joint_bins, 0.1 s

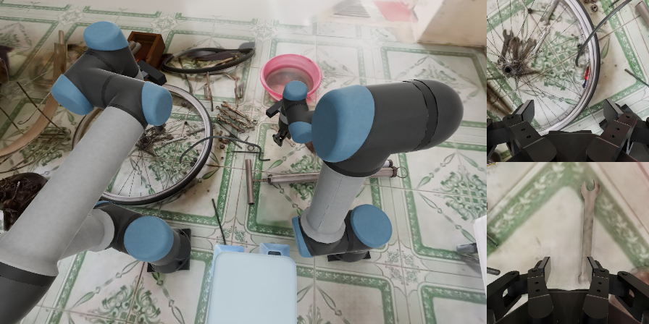R joints -176 -77 131 -145 -90 -34, 416 -145 33, 0 0 -100, 61 -79 0, 45. L joints -203 -116 117 -90 -90 18, 331 312 311, -2 1 -100, -66 -75 0, 85. Camera -154 41 942, 46 -1 -89, -5 -100 -2

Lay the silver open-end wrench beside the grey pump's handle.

128 129 126 129 128 128 135 128 128 128 128 128 128 255
